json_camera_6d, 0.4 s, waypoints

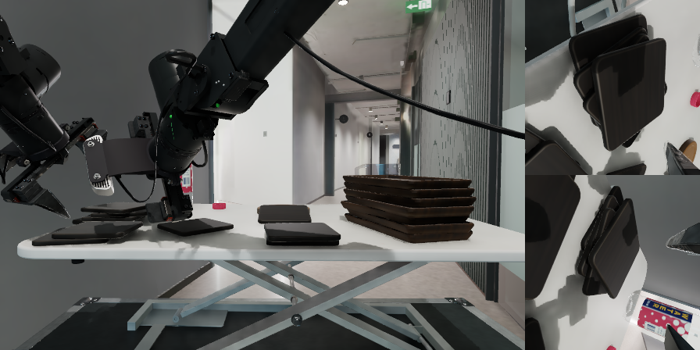R -180 20 521, -55 48 69, -33 -88 36, 88. L -287 25 532, 20 72 66, 30 -69 66, 88. Camera 107, 0 -100 -4
{"right": {"position": [-0.180, 0.020, 0.521], "rotation": [-0.773, 0.029, -0.634, -0.325, -0.876, 0.357], "gripper": 0.088}, "left": {"position": [-0.287, 0.025, 0.532], "rotation": [-0.932, -0.062, 0.356, 0.299, -0.686, 0.663], "gripper": 0.088}}

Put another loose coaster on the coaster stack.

{"right": {"position": [-0.179, 0.019, 0.521], "rotation": [-0.779, 0.026, -0.627, -0.319, -0.877, 0.360], "gripper": 0.088}, "left": {"position": [-0.286, 0.029, 0.531], "rotation": [-0.932, -0.058, 0.357, 0.298, -0.681, 0.669], "gripper": 0.088}}
